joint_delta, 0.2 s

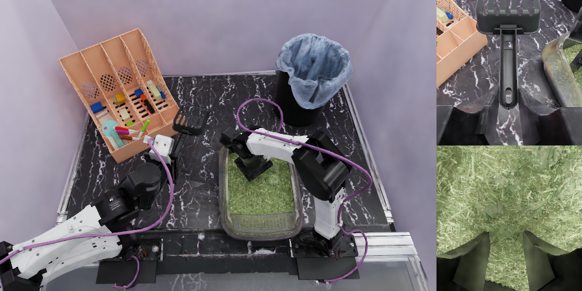R joints 45 110 73 -57 17 104, 253 -87 26, 16 -26 -95, -86 -51 -1, 43. L joints -56 38 34 -15 -36 -11, 218 150 220, 91 -30 -27, -32 -95 -2, 21. Camera -182 6 952, 51 1 -86, -1 -100 -2

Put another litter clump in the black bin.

R497501497499500497501 L500500500500500500479
